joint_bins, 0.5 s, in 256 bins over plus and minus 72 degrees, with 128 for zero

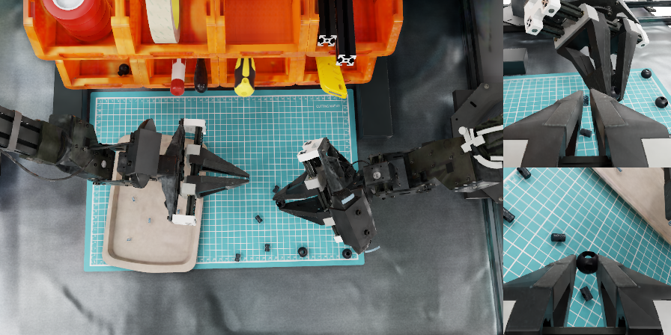R joints 18 8 57 16 -32 -41, -92 -80 59, -12 83 -54, 79 41 45, 13. L joints -7 28 45 -1 -70 0, -59 -15 95, -12 -99 -3, -99 12 2, 2. Camera -176 -5 800, 18 -4 -98, -3 -100 3

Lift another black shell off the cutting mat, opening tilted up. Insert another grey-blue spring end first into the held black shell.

131 143 128 136 93 154 0 128 128 128 128 128 128 0
